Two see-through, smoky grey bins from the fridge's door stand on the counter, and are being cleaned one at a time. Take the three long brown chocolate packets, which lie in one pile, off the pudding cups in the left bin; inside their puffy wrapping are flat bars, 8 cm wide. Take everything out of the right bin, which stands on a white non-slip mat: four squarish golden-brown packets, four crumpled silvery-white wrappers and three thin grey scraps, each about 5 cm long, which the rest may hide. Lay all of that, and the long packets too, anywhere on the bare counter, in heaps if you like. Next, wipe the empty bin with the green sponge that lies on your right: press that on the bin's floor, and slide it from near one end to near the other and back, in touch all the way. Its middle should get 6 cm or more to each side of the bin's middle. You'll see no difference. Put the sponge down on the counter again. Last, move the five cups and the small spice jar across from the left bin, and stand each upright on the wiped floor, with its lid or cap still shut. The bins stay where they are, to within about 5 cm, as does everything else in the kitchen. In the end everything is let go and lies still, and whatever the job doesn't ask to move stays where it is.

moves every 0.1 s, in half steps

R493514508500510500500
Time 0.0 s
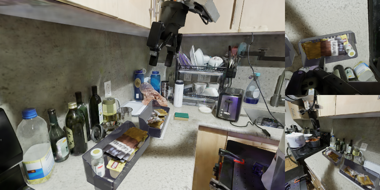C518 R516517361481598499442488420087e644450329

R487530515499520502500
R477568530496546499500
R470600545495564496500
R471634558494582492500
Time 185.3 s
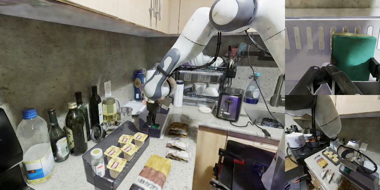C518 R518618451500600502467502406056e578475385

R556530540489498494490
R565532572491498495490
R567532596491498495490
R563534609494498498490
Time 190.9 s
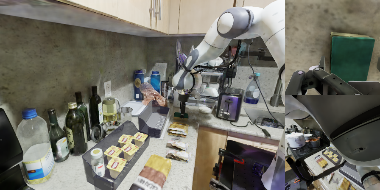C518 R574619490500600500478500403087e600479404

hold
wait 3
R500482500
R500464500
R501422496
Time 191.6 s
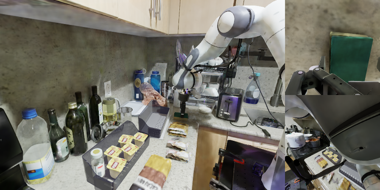C518 R574617490500600499478499403087e600477402

R504386493499500497500
R500356481
R497340470
R477362442
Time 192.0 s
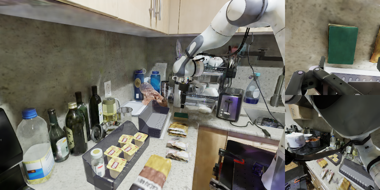C518 R572597489498600498478498402087e603468394

R457390414502502494500
R431432391504504495500
R412464376508504496500
R405482366508504496500
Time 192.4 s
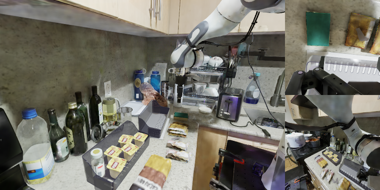C518 R560585473498600498479497402087e604459382

R404490363509504497500
R406490362509504499500
R408490363509504499500
R410488363509504499500
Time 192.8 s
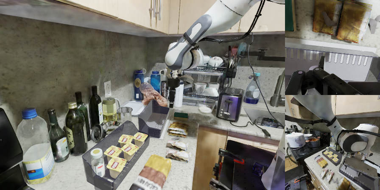C518 R544584451499600498480497402087e603454372

R410488363509504499500
R410490363507506498500
R410490363507506498500
R407492366507506498500
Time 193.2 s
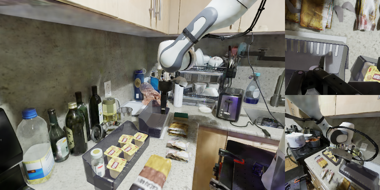C518 R530583428500600497479497402087e603452363

R406492368506504500500
R403490371506504500500
R401490373506504500500
R394492375506504500500
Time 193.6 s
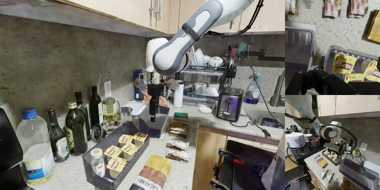C518 R516582405501600497480497402087e602451358

R388492379506502500500
R377494388506500500500
R366498395504500499500
R353504403503498497500
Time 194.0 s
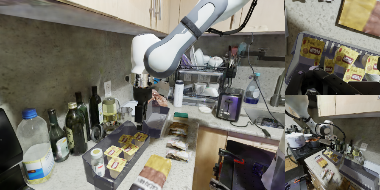C518 R501580385500600499482499402087e597452355

R345512409501496496500
R338516422501494496500
R339520432501492496500
R352522449503494497500
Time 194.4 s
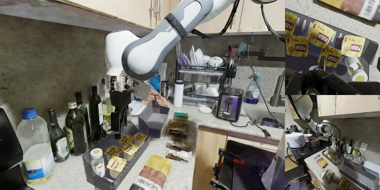C518 R482579370500600499489499401087e586457356

R367524463503496497500
R394522478
R413520488503500497500
R432516496
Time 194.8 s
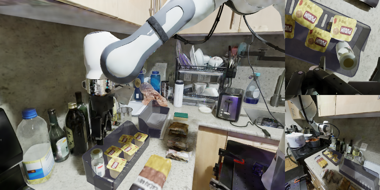C518 R469580365501600498492498400087e577463358

R445512501504502499500
R458510505
R468510506504504499500
R477510507504504499500
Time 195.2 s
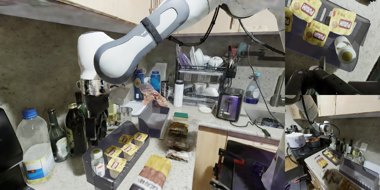C518 R466581364500600498493498400087e575465358

R479510508504504499500
R481512506504504499500
R481512506504504499500
R482512505
